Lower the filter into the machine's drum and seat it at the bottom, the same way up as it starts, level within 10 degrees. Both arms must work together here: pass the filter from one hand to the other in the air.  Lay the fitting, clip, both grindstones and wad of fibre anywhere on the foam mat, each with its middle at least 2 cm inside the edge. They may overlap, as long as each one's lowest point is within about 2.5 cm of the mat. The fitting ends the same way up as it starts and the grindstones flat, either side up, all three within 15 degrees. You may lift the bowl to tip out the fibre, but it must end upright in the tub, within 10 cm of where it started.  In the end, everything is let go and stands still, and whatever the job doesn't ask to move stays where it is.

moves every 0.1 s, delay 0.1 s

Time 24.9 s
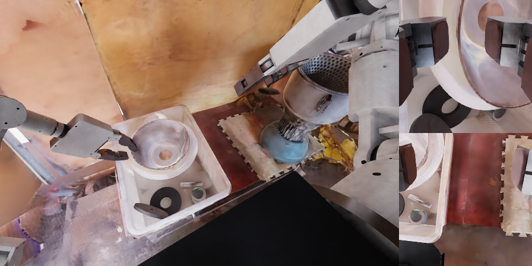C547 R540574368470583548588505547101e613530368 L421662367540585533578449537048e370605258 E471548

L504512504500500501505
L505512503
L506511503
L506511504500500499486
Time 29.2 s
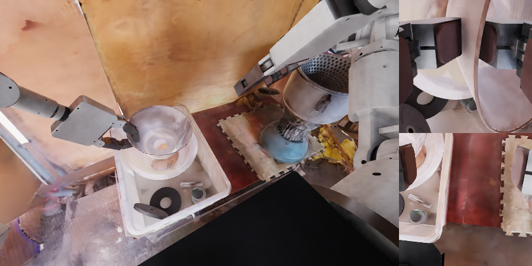C547 R540574368470583548588505547101e613530368 L429642370543584533574446540015e366589264 E471548

L521412490499493492500e490457507
L523413484499494492500e491455506
L521423481499495494500e492458503
L517441481498497496500e495465502
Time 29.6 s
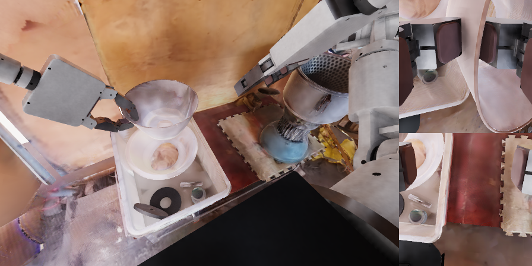C547 R540574368470583548588505547101e613530368 L439607365549579536562439550015e362573267 E471548

L510465488499498498500e497479501
L504487495e498493500
L501497499
hold
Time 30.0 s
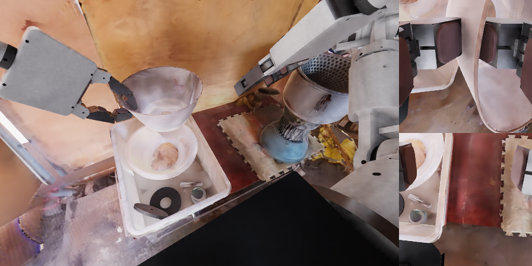C547 R540574368470583548588505547101e613530368 L443594361551578536559438552015e361564268 E471548

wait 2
R496502498497501500500e501501500
R485504491489503502500e503501499
R471505487480506505500e505502499
R460503490473510508500e507503498
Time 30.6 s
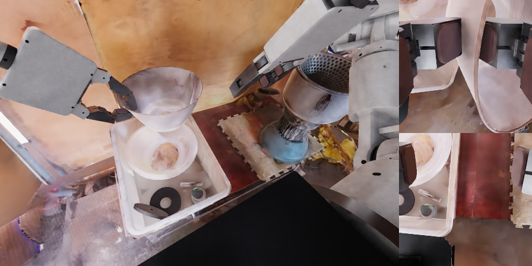C547 R535575366469587539589512544101e614530368 L443594361551578536559438552015e361564268 E471548

R452499500471514510500e508503498
R451495516473518511500e507502498
R456493530476519512500e506503498
R466493535482517510500e505503499
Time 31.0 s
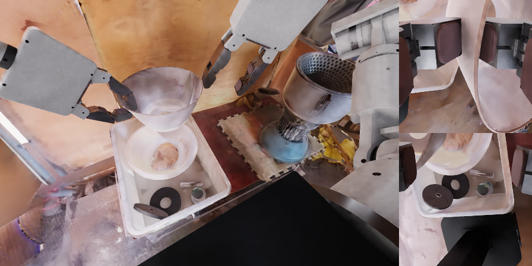C547 R514574368459591510591540513101e616531367 L443594361551578536559438552015e361564268 E471548

R481496527490511506500e502501499
R494500511496504502500e501500500
hold
hold
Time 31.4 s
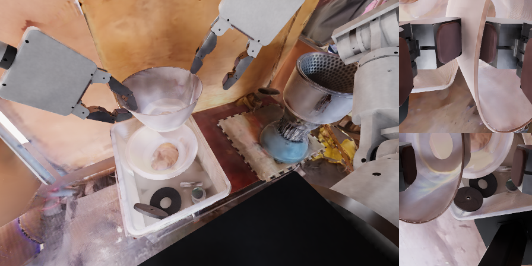C547 R507572376453588503588547495101e618532367 L443594361551578536559438552015e361564268 E471548

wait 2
R497505500500500500475
R494510500500500500475
R494512501
R494512501
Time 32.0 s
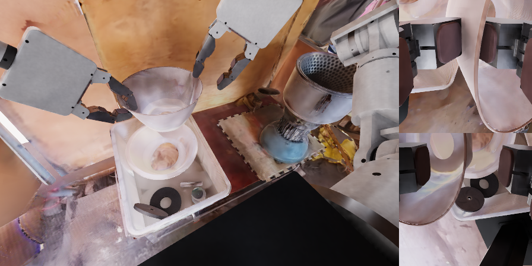C547 R505574377452588503588548495076e618533367 L443594361551578536559438552015e361564268 E471548

R493512500e505497497
R493513500e506496496
R495513501
R496509500
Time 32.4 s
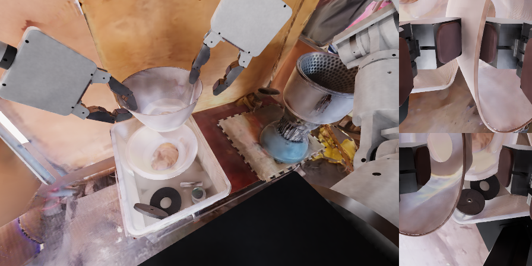C547 R502580377452588503588548495076e619534367 L443594361551578536559438552015e361564268 E471548

R496508500500500500482
R496509500500500500482
R496508500e504494496
R497507500e505492495
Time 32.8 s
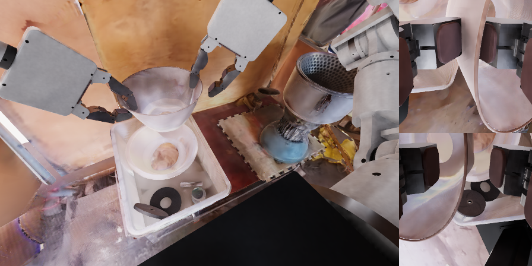C547 R500584377452588503588548495059e619534367 L443594361551578536559438552015e361564268 E471548

R499508502
R497506500
R497506500
R498505500
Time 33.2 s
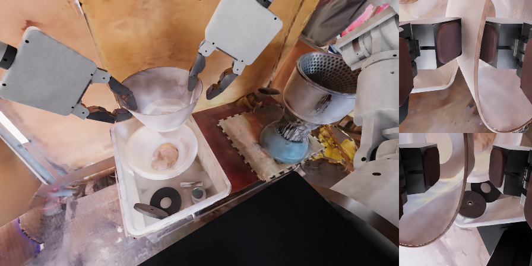C547 R499586377452588503588548495058e621533366 L443594361551578536559438552015e361564268 E471548

R498504500e503493496
R498504500e504491496
R500505501
R499503500
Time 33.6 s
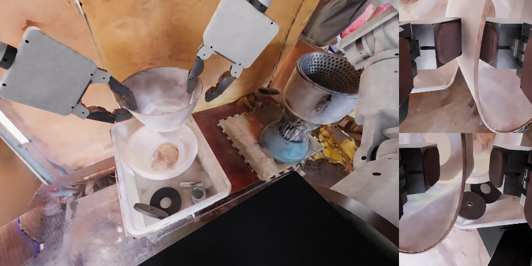C547 R498588377452588503588548494058e621532366 L443594361551578536559438552015e361564268 E471548

R499503500
R499503500
R499503500
R499502500e502493497
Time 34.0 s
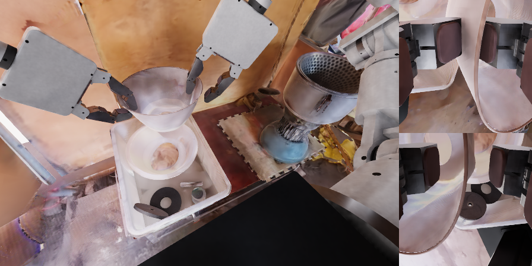C547 R497589377452588503588548495058e621532365 L443594361551578536559438552015e361564268 E471548

R499502500e502492496
R500502501
R499502500
R499502500
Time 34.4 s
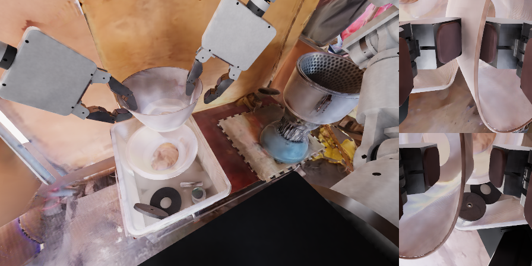C547 R497590377452588503588548495058e622531365 L443594361551578536559438552015e361564268 E471548

R499502500
R499502500
R499503500
R499503500
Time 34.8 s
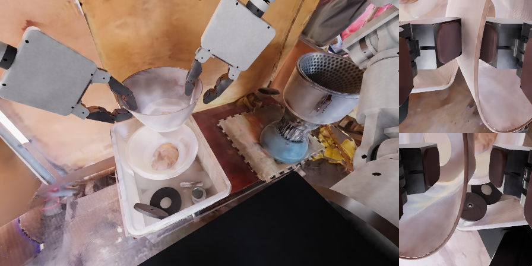C547 R496590377452588503588548495058e622530365 L443594361551578536559438552015e361564268 E471548

Re501494497
Re501494497
hold
hold
